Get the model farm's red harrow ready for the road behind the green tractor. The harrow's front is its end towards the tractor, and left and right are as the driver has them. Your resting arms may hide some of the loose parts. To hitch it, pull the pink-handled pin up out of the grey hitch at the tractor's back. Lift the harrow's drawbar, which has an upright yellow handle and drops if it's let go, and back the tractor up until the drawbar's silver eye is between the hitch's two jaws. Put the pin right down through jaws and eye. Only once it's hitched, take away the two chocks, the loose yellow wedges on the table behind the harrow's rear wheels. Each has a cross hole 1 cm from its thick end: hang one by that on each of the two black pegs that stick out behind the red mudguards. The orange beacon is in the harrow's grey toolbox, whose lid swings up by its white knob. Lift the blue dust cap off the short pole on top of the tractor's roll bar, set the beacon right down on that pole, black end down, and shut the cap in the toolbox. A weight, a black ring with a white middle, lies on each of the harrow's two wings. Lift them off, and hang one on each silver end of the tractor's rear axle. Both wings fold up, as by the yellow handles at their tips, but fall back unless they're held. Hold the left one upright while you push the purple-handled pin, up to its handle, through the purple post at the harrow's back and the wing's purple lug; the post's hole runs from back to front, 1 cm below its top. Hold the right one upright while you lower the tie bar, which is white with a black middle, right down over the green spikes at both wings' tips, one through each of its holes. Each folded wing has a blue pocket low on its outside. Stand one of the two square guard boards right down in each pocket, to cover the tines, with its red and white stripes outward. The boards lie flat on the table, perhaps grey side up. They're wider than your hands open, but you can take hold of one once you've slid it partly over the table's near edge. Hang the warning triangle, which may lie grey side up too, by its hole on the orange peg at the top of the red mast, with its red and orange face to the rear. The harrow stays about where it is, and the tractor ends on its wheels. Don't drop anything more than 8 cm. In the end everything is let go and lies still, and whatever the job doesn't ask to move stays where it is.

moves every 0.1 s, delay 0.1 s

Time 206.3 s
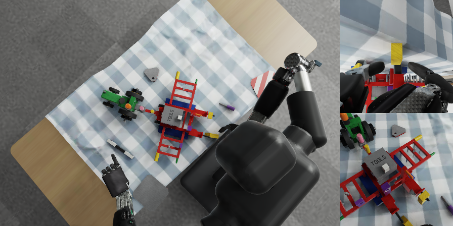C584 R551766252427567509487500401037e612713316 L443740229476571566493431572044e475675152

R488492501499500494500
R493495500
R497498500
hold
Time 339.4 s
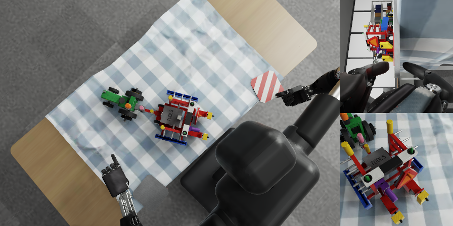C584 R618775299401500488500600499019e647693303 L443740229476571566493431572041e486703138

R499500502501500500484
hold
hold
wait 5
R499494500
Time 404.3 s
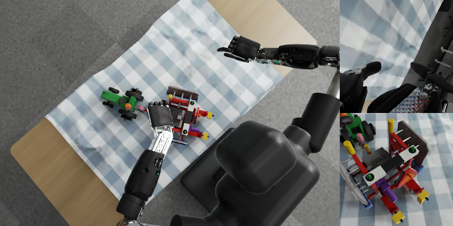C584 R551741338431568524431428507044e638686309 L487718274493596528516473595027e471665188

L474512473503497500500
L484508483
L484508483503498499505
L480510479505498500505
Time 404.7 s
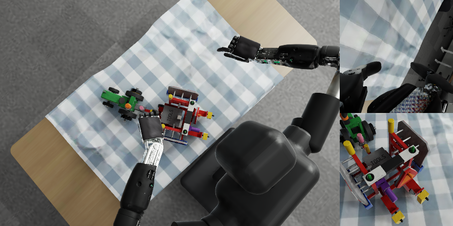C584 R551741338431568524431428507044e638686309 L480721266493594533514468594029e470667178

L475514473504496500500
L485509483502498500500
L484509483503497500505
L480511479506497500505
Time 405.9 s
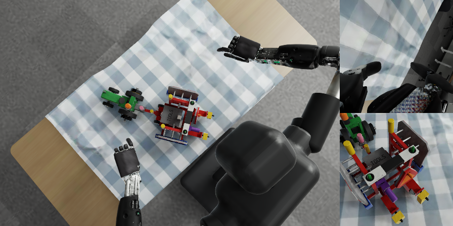C584 R551741338431568524431428507044e638686309 L457732243486584553502447585037e474671157

L478515476507494500505
L485511482504496500500
L489509486504497500506
L489508488505496500506
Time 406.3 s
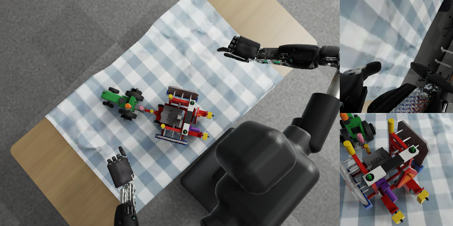C584 R551741338431568524431428507044e638686309 L450736235482578560498439579040e475671155

L490508489504496500505
L492507491503498500500
L494506493502498500500
L496505494502498500500
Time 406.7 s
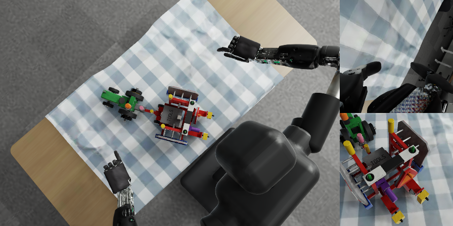C584 R551741338431568524431428507044e638686309 L446738232478574564495434575042e475672154

L497504495
L496505496501499500500
L496504496502499500500
L497504496502499500500
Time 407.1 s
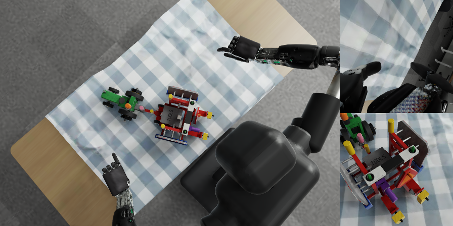C584 R551741338431568524431428507044e638686309 L444739230477572566494432573042e475673154

L498503497
L500503499e501505496
Le501504496
L500503498
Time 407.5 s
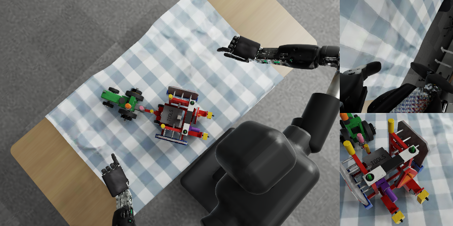C584 R551741338431568524431428507044e638686309 L443740229476571567493430572042e475674154

hold
hold
hold
hold
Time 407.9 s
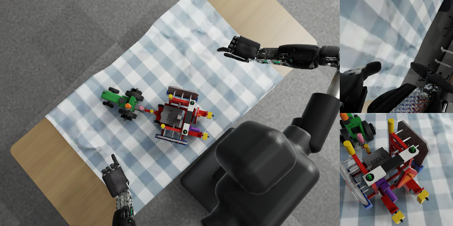C584 R551741338431568524431428507045e638686309 L443740229476571566493431572042e475674154

hold
hold
hold
hold
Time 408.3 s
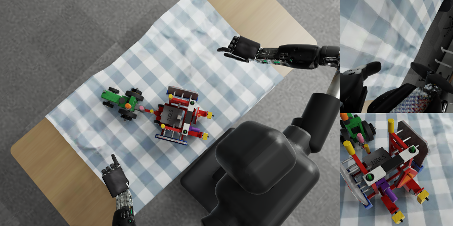C584 R551741338431568524431428507045e638686309 L443740229476571566493431572042e475674154

hold
hold
hold
hold
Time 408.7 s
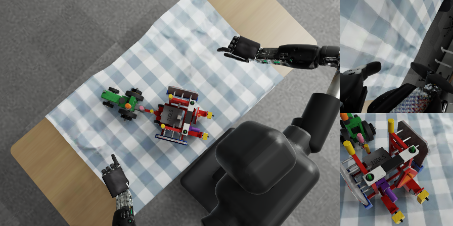C584 R551741338431568524431428507045e638686309 L443740229476571566493431572042e475674154

hold
hold
hold
hold
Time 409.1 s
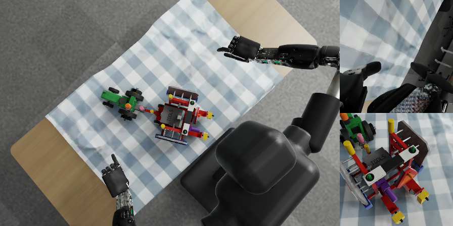C584 R551741338431568524431428507045e638686309 L443740229476571566493431572042e475674154

done
